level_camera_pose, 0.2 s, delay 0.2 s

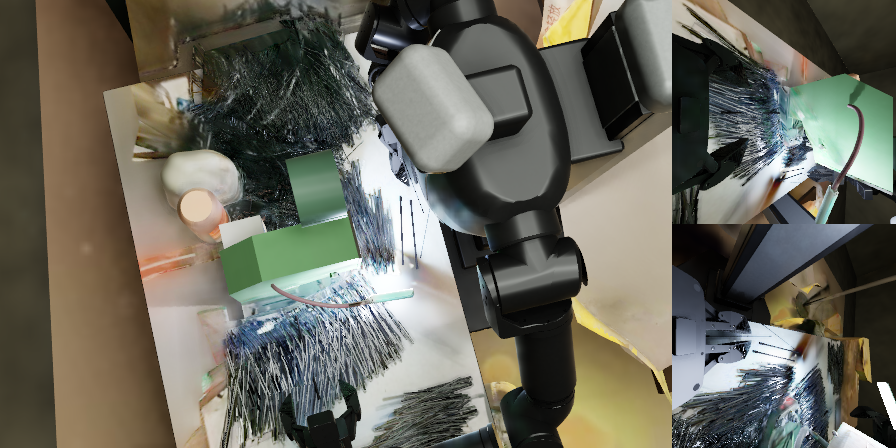R 162 1718 390, 25 67 -70, -94 0 -34, 12. L -43 1631 -38, -21 67 72, 96 1 28, 92. Camera 1739, 0 99 17, 100 0 0
R540930347525567430406500466012 L489908240479567572596501528092

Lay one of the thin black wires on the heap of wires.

R541932347525567430406500466000
